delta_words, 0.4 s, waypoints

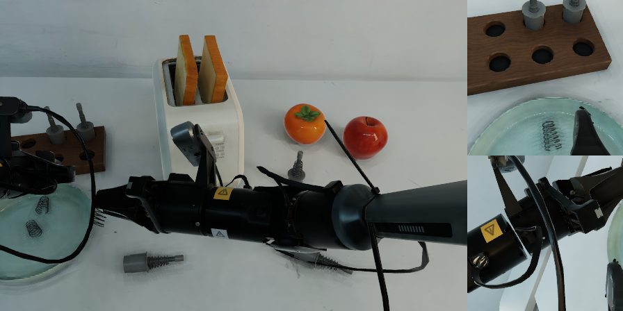R -141 364 308, -96 16 23, 24 89 38, 14. L -264 392 390, 0 65 76, 100 1 0, 36. Camera 507, 1 68 73, 100 -2 0

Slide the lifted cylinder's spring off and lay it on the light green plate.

R right 0 tipaway 0 close 4 L right 87 up 26 near 135 tipaway 10 cw 17 tipright 2 close 1
